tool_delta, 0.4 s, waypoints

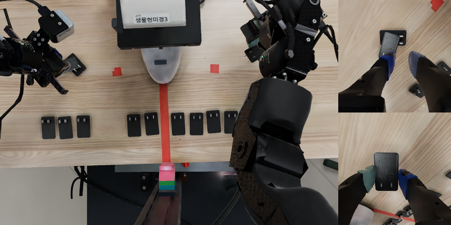R 159 658 162, -5 100 -3, 52 0 -85, 29. L -238 638 136, 24 96 11, 67 -9 -73, 18. Camera 714, -3 100 5, 100 3 0

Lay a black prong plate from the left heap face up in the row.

R497507510500501471496 L501501545500500500501
